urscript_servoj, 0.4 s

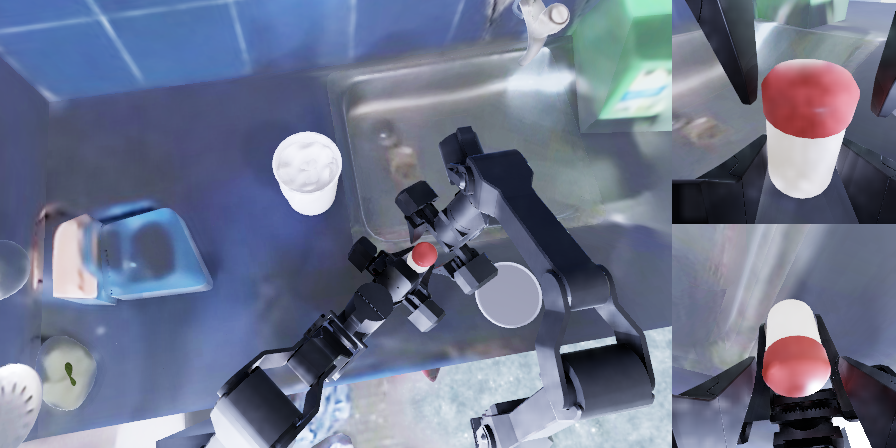R joints 2 107 74 -66 -16 65, 298 -173 65, -15 26 -95, -90 -44 2, 55. L joints -53 129 45 66 0 0, 300 -169 20, 57 -76 -31, -80 -60 0, 37. Camera 144 3 812, 29 -4 -96, -14 -99 0
servoj([0.0292, 1.8652, 1.2886, -1.1449, -0.2733, 1.1275]) # right
rq_move(91) # right
servoj([-0.9308, 2.2510, 0.7825, 1.1504, 0.0006, -0.0001]) # left
rq_move(145) # left

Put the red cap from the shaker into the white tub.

servoj([0.0317, 1.8636, 1.2811, -1.1266, -0.2737, 1.1275]) # right
rq_move(255) # right
servoj([-0.9330, 2.2512, 0.7826, 1.1499, 0.0020, 0.0015]) # left
rq_move(255) # left
